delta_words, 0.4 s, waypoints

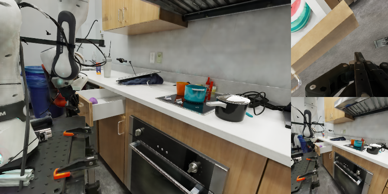R -370 317 763, 21 95 25, 7 24 -97, 0. Camera 229, 1 27 96, 100 -6 0

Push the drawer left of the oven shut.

R right 45 down 6 away 56 tipaway 2 ccw 1 tipright 2 close 1
